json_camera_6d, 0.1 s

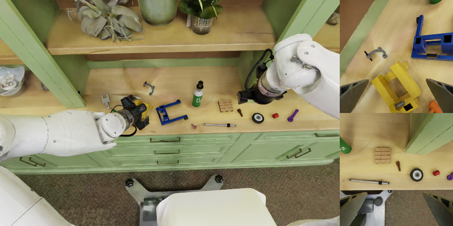R 316 -39 696, 12 23 97, 99 -11 -9, 87. L -130 -18 838, 25 -26 93, 51 85 10, 86. Camera 809, 0 -50 -87
{"right": {"position": [0.316, -0.039, 0.696], "rotation": [-0.082, -0.967, 0.240, 0.990, -0.107, -0.094], "gripper": 0.087}, "left": {"position": [-0.130, -0.018, 0.838], "rotation": [0.821, -0.452, -0.350, 0.513, 0.853, 0.101], "gripper": 0.086}}

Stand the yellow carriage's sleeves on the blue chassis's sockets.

{"right": {"position": [0.316, -0.039, 0.696], "rotation": [-0.082, -0.967, 0.240, 0.990, -0.107, -0.094], "gripper": 0.087}, "left": {"position": [-0.144, -0.010, 0.838], "rotation": [0.720, -0.557, -0.415, 0.627, 0.778, 0.044], "gripper": 0.087}}
